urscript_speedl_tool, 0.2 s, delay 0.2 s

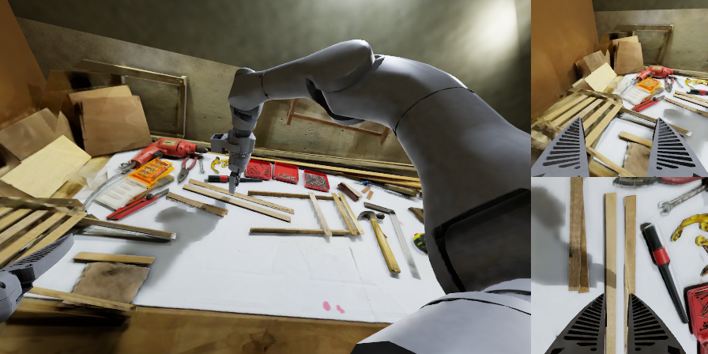R -5 548 611, 1 100 6, 21 -6 98, 36. L -347 409 214, -33 50 80, 92 0 38, 119. Base. Head -26 41. Camera 617, 13 61 78, 98 -21 0

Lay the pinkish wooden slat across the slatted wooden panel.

speedl(in_tool([0.137, -0.199, 0.058, 0.18, 0.02, 0.10]), a=5) # right
rq_move(176) # right
speedl(in_tool([0.000, 0.000, 0.000, 0.00, 0.00, 0.00]), a=5) # left
rq_move(3) # left
set_base([0.000, 0.001, 0.01])
set_head([0.00, 0.00])
